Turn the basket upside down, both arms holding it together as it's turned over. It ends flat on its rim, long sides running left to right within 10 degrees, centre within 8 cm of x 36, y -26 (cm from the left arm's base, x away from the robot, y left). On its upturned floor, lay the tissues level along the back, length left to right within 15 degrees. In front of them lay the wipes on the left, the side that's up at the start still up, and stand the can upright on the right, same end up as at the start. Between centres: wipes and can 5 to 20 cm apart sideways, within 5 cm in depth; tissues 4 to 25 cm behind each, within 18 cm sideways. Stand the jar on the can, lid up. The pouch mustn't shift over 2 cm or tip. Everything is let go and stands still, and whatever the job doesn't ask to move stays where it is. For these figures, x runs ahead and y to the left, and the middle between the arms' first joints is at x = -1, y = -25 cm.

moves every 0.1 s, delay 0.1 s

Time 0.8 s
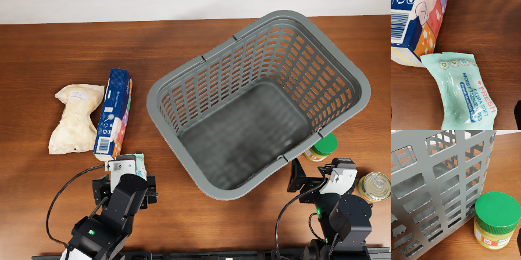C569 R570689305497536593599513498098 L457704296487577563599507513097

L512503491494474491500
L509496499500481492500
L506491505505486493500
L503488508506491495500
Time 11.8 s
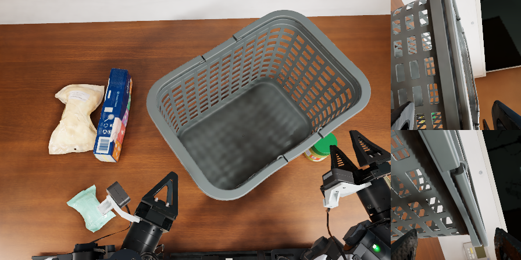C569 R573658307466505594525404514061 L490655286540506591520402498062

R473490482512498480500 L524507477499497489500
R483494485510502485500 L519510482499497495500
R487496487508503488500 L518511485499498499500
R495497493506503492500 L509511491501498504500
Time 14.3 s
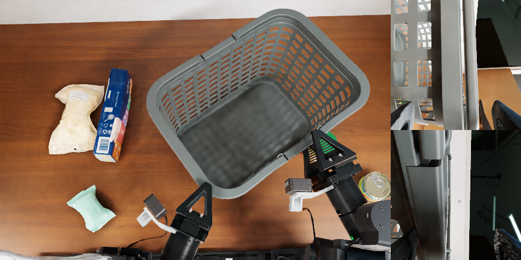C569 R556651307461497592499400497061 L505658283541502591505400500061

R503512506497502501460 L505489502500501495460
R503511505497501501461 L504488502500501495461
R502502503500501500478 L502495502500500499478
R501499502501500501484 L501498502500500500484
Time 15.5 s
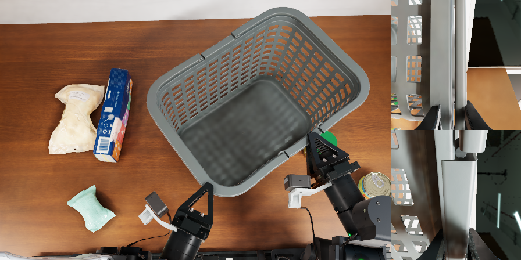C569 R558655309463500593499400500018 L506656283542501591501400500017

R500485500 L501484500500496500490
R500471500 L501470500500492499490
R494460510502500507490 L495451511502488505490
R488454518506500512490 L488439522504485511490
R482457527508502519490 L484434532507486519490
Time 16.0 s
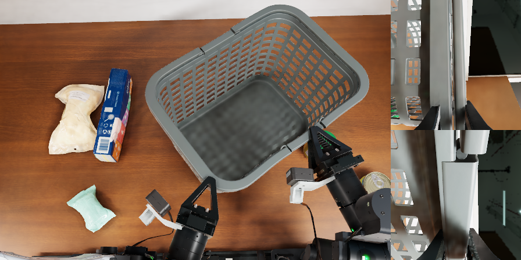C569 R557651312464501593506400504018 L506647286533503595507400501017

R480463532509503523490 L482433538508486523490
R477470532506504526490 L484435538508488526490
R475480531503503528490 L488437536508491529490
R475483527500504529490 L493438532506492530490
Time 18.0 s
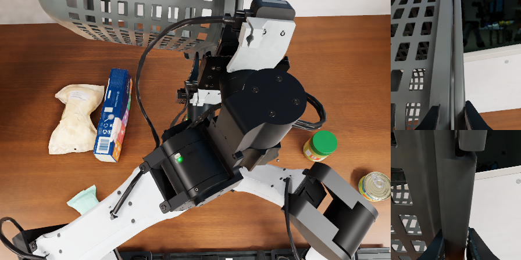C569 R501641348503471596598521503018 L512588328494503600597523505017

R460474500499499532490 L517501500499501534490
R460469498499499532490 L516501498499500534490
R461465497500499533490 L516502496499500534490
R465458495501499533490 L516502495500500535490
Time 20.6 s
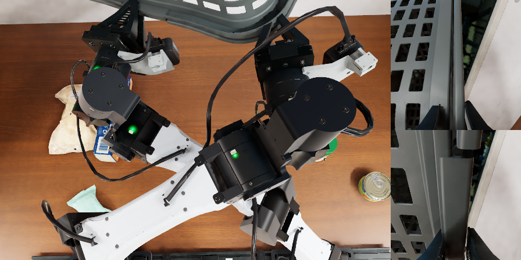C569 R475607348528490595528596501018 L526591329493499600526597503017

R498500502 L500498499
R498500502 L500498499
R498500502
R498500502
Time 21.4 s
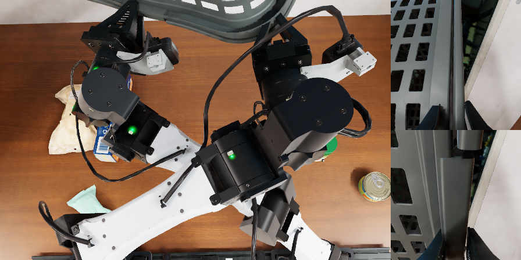C569 R475607348528490595530595501018 L526590329494499600527596503017

R498500501 L502501500
R498500501 L502501500500500500534
R498500501 L502501500500500500534
L501502501500500501524
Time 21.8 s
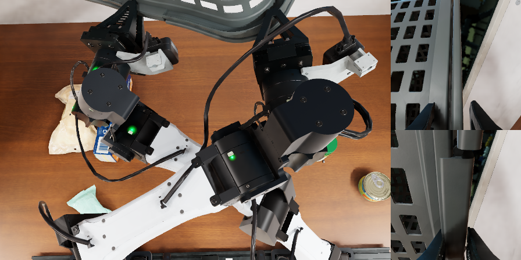C569 R474607348527490596532595501018 L526590328494499600528596503038

R503495498501500504490 L497502505
R509490496502501508490 L497502505
R513488495502502510490 L498503504
R513489495502502509490 L503501490499504500500
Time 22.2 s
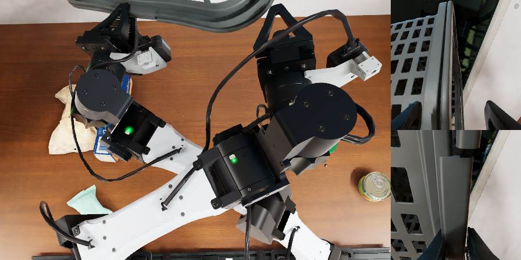C569 R471610349524490597538593501018 L527590327495498600528596503050

R512489495502502508490 L507499476499510498500
R512489495501502505490 L511495475497521493500
R511488495500502503490 L517491478495531488500
R509489496 L519491480491537483500
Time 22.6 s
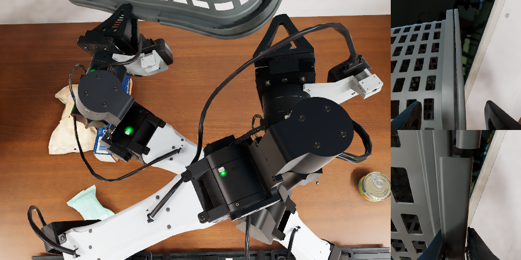C569 R472610349526490596532595501018 L528588321511501599529596495050

R506490497 L523494477488540481500
R505498497500499501490 L517494477483538477500
R503507496500497501490 L510492475479536474500
R504521494499494503490 L493488477474529469500
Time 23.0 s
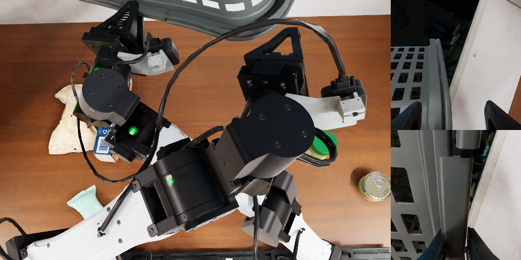C569 R475607347527490596530595501018 L532589315543511590535589472050

R504530493498492505490 L479485479470522467500
R508540489498489509490 L459486481468510465500
R511547486498487513490 L446489482466501465500
R517553480497485515490 L435500485467491467500
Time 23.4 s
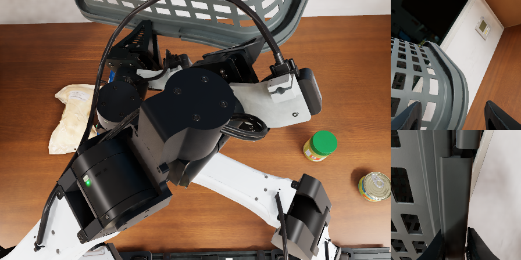C569 R480617344520494598528596500018 L521588311561522576550565442050

R521556475495485517490 L430507489468483469500
R524557471493486516490 L432527490468478474500
R526557469492488515490 L436544493467475479500
R526557467491489512490 L444561495467474484540
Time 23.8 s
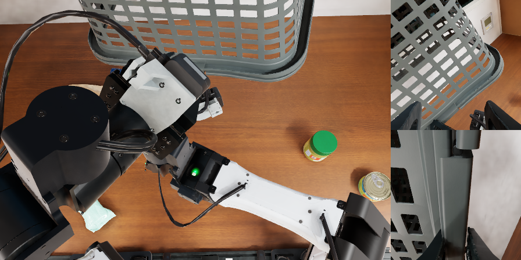C569 R489635335501503600517599497018 L494590305553529580575528440050

R528558467491491510490 L449568495468473486540
R526557469490492508490 L454574493470473489523
R525554471490494506490 L457575491472473490506
R522548476492496505490 L459578489473473492500
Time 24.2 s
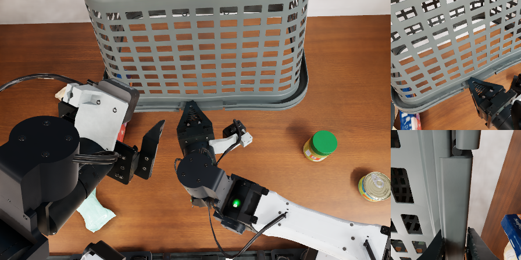C569 R497654322482515597508599487018 L475612301534550580592503460093

R520542479493498504490 L461579487473473493500
R519535484495500502490 L464581485474473494500
R519529488497502501490 L466581484475473494500
R518522493499505499490 L466582482476473495500
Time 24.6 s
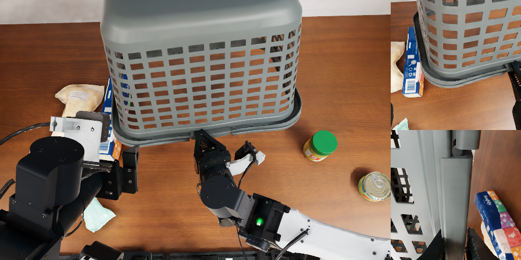C569 R501668313467525591504597475018 L461637295515569570599490489094

R517517498501506498490 L467581479476473495500
R515507503503509498490 L469581476476473496500
R514501507504510497490 L471582474476473496500
R513496509506512496490 L473582472477473497500
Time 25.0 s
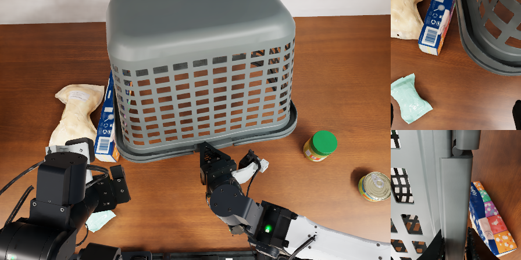C569 R503675309461529588503595470018 L450663287500584554597488520094

R514496510506512495490 L473580470478473497500
R515496510506512495490 L476574472480474498500
R515496511506512495490 L478568472482475498500
R515497510506512495490 L482557474485479499500
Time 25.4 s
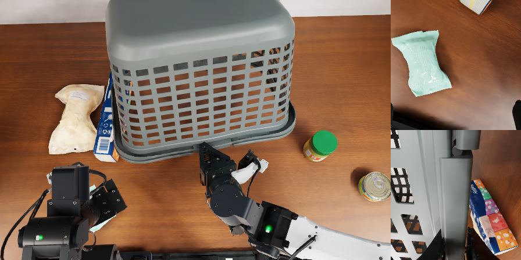C569 R502674308460528587501595470018 L441690278491595531587493549094

R515499510506512494490 L488535482490486500500
R515501509504512494490 L493516490494492501500
R514502508503510494490 L495506496497496502500
R511499506502508497490 L495505496497496502500
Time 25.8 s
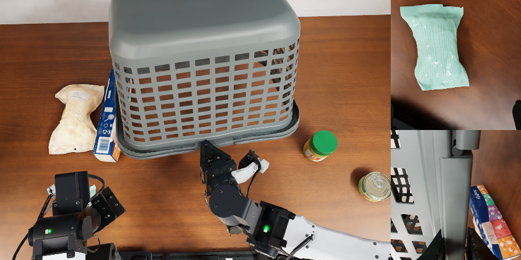C569 R504674310465526590503596473018 L439700273489597522580496560094

R508497505502506499490 L495505496497497502500
R506497503502505500490 L495505495496497502500
R503498502501503500490 L496505496497498501500
R501498501 L497504497497498501500
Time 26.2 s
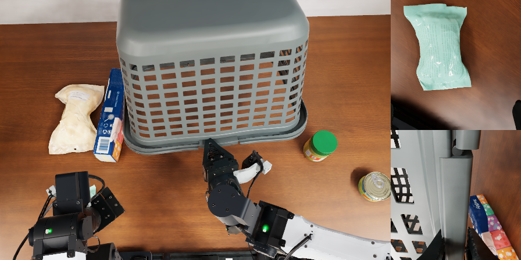C569 R506674311472525592504597475018 L438700273488597520579497562094

R499498500 L499502498
R498498500
R498498500
R498498500
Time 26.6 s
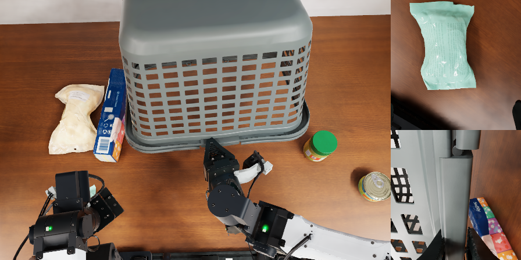C569 R507674311472525593504597475018 L438701272487597518578499563094

R498498500
R498498500
R498498500
R498498500
R498498500
R498498500
R498498500
R499498500
hold
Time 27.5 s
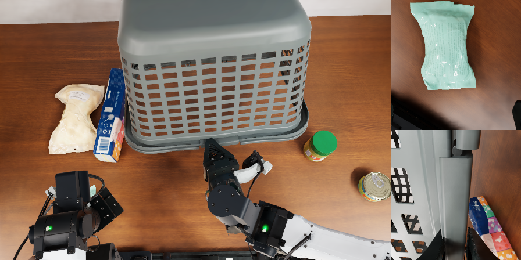C569 R506674311471525592504597475018 L438701272487597518578499563094

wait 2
R502511498501500501490
R505523496502501501490
R508544494502501500490
R515569492500502493490
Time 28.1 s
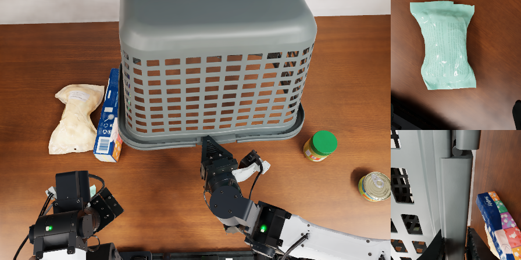C569 R504672311469518593494598479018 L438701272487597518578499563094

R516581493498501488490
R515579493497500487490
R512567492495498486490
R511558491494498485490
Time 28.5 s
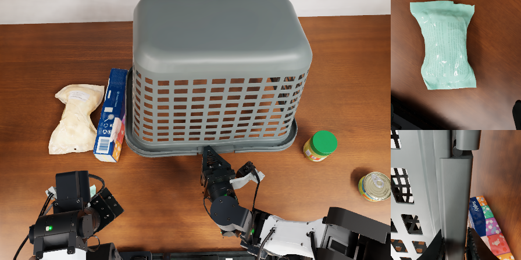C569 R505690311471517594493598481018 L438701272487597518578499563094

R510550490492497484490
R508544489490496485490
R507541489489495484490
R505541489488494485490
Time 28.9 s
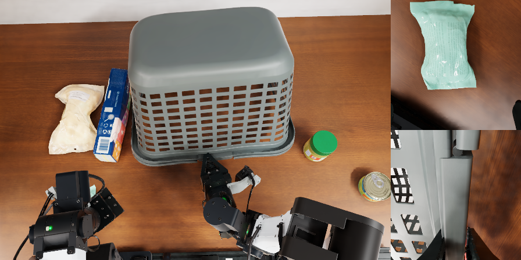C569 R505701311473525593503597475018 L438701272487597518578499563095

R508547486487492481490
R511553483486490478490
R513555481486489477490
R515556481486489477490
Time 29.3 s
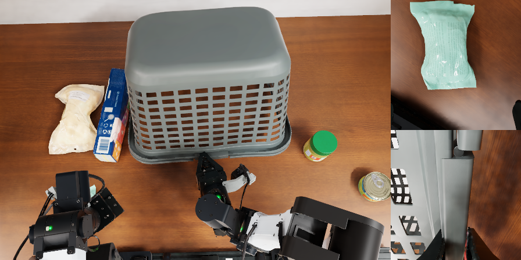C569 R503702311474528592505596472018 L438701272487597518578499563095

R517556480487489478526
R518556480487489478526
R518552480487490480519
R517538484490494487500
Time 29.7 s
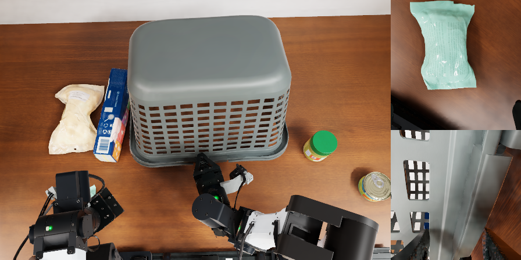C569 R502708310473536589517593468043 L438701272487597518578499563095

R518532486492495490500
R517530487492496491500
R517528488493497492500
R512520492495499495500
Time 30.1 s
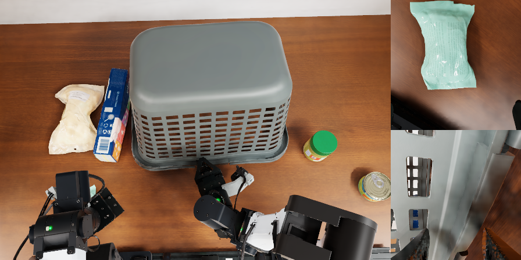C569 R504712308471541586524590465043 L438701272487597518578499563095

R508511496498500497500
R505503499
R503500500
R504501500
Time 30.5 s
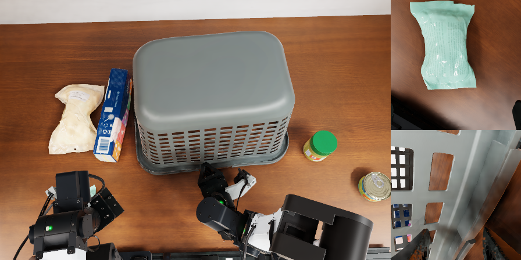C569 R506716306472545585528588463043 L438701272487597518578499563095

R503501500
R502501500
hold
hold
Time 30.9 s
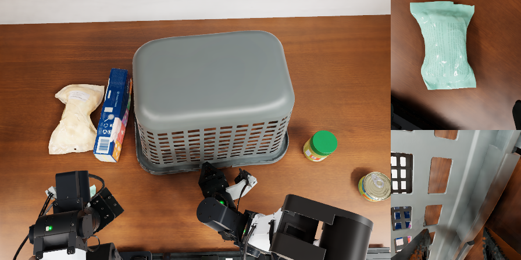C569 R507716306472545585528589463043 L438701272487597518578499563095

L497508501496499496500
L494516502491499493500
L493524503487499490500
L494528502486501488500
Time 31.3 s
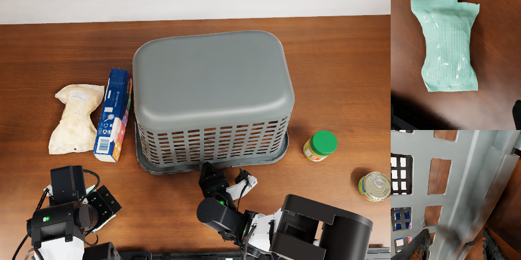C569 R507716306473545585527589462043 L436703273490599512575500566095

L497531499490502490500
L500532497494502493500
L503532493497502496500
L504531491497501497500
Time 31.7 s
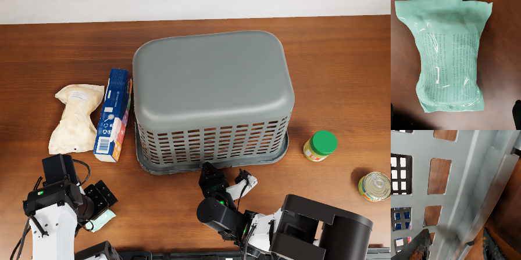C569 R507716306473545585528588462043 L434712275498600502575500566095

L504527490497501498500
L503525490497501498500
L503521490497500498500
L503518489497500498500
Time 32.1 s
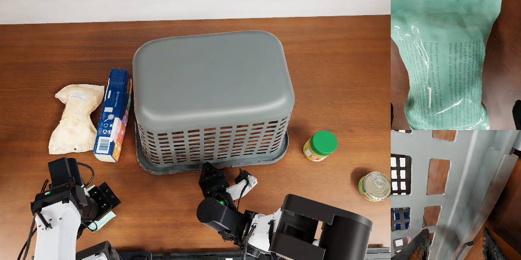C569 R507716306473545585528588462043 L434719275499600501576500565095

L503513489497500498500
L503510490
L502508491498500499495
L502508491498500499495
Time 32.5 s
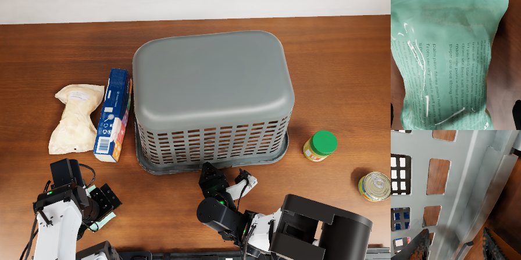C569 R507716306473545585528588462043 L434720275499600500576500565094

L502508491498500499490
L502508491498500499490
L502506493499500499490
L501503497500500499490
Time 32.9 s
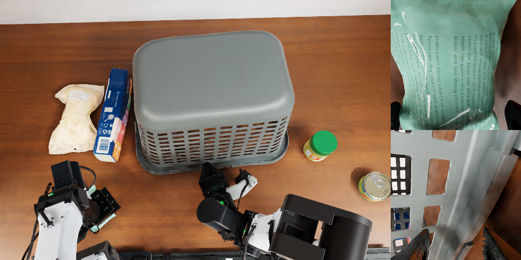C569 R507716306473545585528588462043 L435722273500600499576501565081

L500501499500500499490
L500500500501500500490
L500500500500500500490
L501500500500500500490
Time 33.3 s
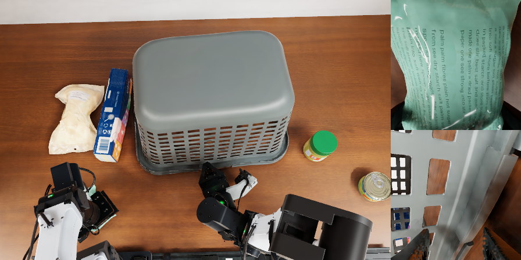C569 R507716306473545585528588462043 L435722273500600499576501565069

L500499501500500500490
L500499501500500500495
L500499501500500500495
L500499500500500500495
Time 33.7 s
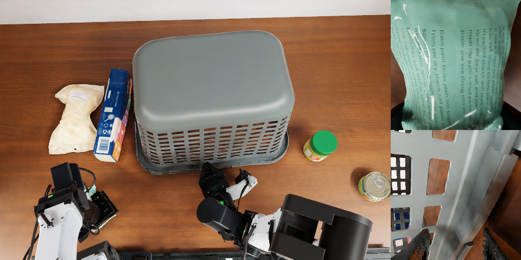C569 R507716306473545585528588462043 L435723273500600499576501565068

L500499501500500500505
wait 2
R503498492 L499488502
R505497485499499500500 L499476504
R507492482499498501500 L496466510
R504484485499498505500 L494462516506500502500
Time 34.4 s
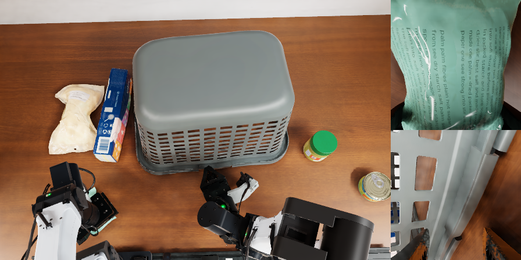C569 R508718303473547584531587461043 L436719271502600495576502565068

R503482490499498505500 L495458518510507503500
R502483492498497505500 L497454520513514504500
R500483494498495505500 L500450524519523505500
R498484494497494506500 L504448526522530506500
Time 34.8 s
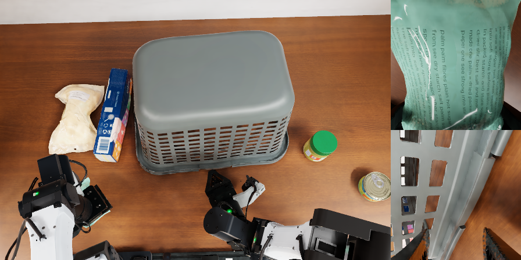C569 R510713300470547583529587461043 L434706275499600504580498560068

R497483495497492505500 L510449527524534506500
R498481495497492505500 L514450528524536506500
R498474497498491506540 L518451527523536506500
R497468498498490507540 L521450527523536506500
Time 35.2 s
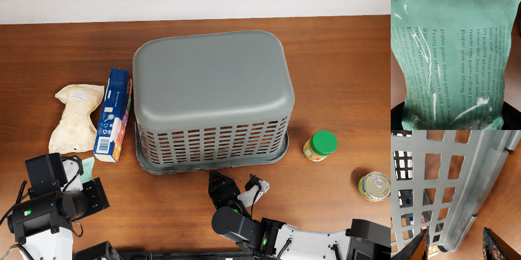C569 R511707298463547580526588460054 L437691283498596529595492531068

R496460499499489509533 L523450527524536506500
R494453500500488510515 L525449528525536506500
R491446501501487512507 L528449529526537507500
R488440502502487513500 L531448529526537507500
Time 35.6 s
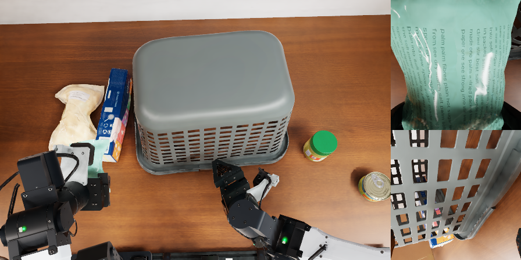C569 R513695299453545576522589460097 L444675293508585552600496491068

R487436502503486514500 L533448528526537507500
R489436501503486513500 L534448527527536507500
R490436500503486512500 L536449526527536508500
R491435499504486512500 L538450525526536508500
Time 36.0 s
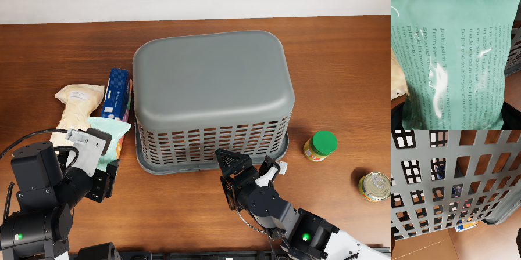C569 R513681300444540573516591462097 L452662301521571567592509462068

R493434499504485513500 L540452525526535508500
R495434498504485513500 L540454524526534508500
R496434498504484513500 L542455521527534508500
R496434496505484513500 L542455520528533509500
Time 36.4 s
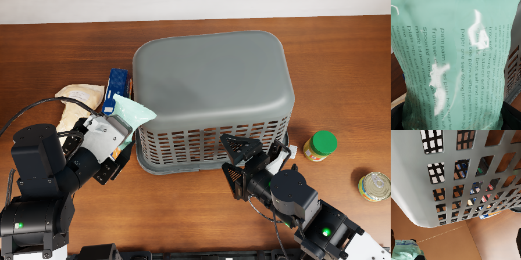C569 R514663304434531568507593464097 L464647312543552574570533436068

R497434496505483513500 L544457518529532509500
R498435496505482513500 L544459517530531509500
R499435497505482512500 L544462515530530509500
R499437496505481512500 L545461513531529509500
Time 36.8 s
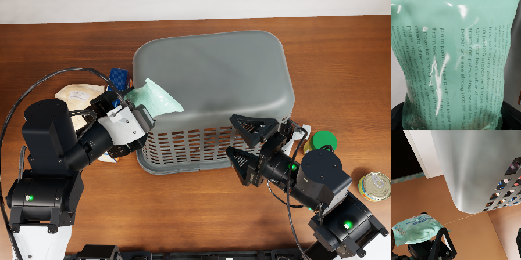C569 R516647307426521564499595468097 L476638319560537571548555431068

R500442497504480511500 L546463510533528508500
R501444496504480511500 L546464509534527508500
R501447494504480510500 L544468507533524507500
R502450492504480510500 L543470506532523506500
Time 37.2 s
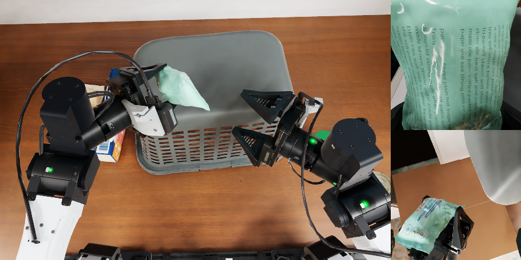C569 R518633312418513556493595469097 L490628325576519562525580445068

R503453490505481509500 L538473504529520505500
R503456489505482507500 L534475502527517504500
R502463488504484505500 L528479500523514503500
R502466489504486504500 L523481499520511502500
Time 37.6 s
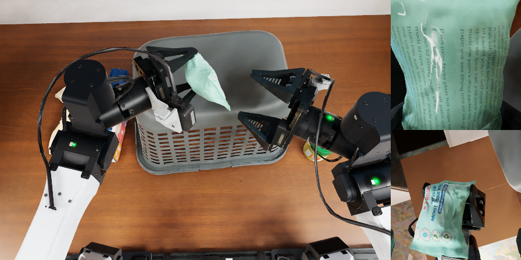C569 R520623314411505545490595469097 L502621328587506550512594468068

R501473487504489503500 L515485498513507501500
R500479487504492503500 L509488497508504501500
R500483488504494502500 L505489497505503500500
R501485490503496501500 L504488498504502500500
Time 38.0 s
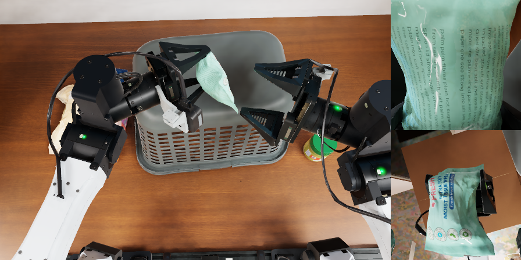C569 R520619314408502539489595469097 L506620328590502544509597478068

R501487491503497501500 L504489499503502499500
R501487492503497501500 L503490499503502499500
R501488493503498501500 L503494499
R500490494503498501500 L502496499
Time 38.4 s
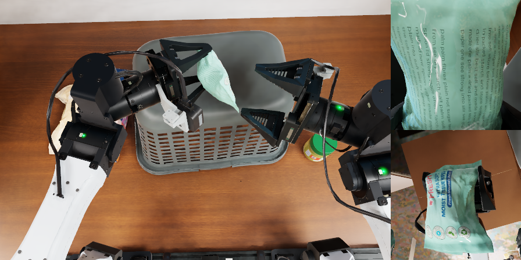C569 R520617313407501536489595470097 L506618328590501543508598480068

R500494496 L501497500
R500496497 L500498500
R501497498
R501498499
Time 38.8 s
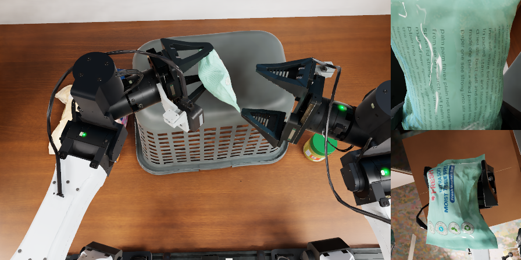C569 R520616312406500535489595471097 L507617328591500542509598481068

hold
hold
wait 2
R490502505
R480503509
